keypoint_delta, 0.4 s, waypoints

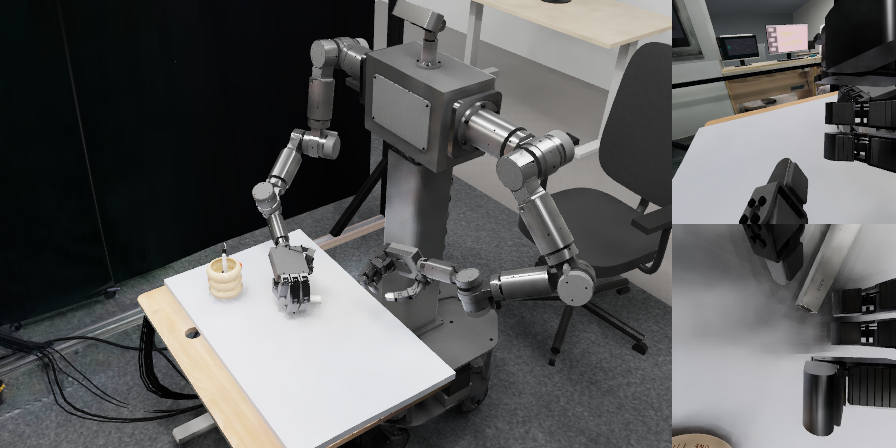R -119 1347 1585, 2 100 8, 21 -8 97, 42, tips -60 -66 137, -69 -116 136, -45 -133 134, -5 -90 64. L 114 1218 1453, -56 59 -58, -76 -8 65, 29, tips -57 89 122, -59 122 118, -37 148 126, -11 105 32. Camera 1367, 0 56 83, 100 0 0

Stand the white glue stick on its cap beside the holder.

R500503500500501496501501505t500499500i500501499m500501500r500500500 L500500500497500503503500497t500500500i500500500m500500500r500500500
